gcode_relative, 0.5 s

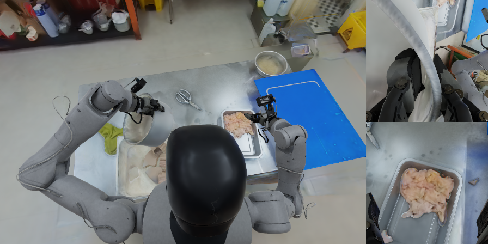R 455 -344 250, 79 22 -57, 27 -96 0, 121. L 410 114 383, 17 -64 -75, 9 -74 66, 8. Camera 11 32 1120, 42 -1 -91, -4 -100 -1

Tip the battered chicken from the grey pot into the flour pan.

T2 G91 G1 X85.0 Y51.9 Z-33.0 A25.7 B-3.7 C-13.4 S0.0
